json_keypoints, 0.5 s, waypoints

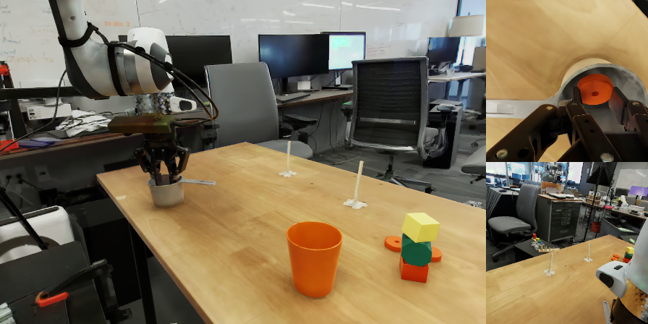R 401 342 50, -1 -2 -100, -69 72 -1, 35. Camera 194 -352 313, 50 81 -30, 84 -54 -5
{"arm": {"points": [402.8, 344.0, 169.7, 420.5, 321.6, 49.9, 382.2, 361.6, 49.6]}}

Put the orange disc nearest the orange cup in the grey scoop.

{"arm": {"points": [403.6, 346.5, 165.6, 410.0, 339.7, 45.6, 396.1, 354.2, 45.7]}}
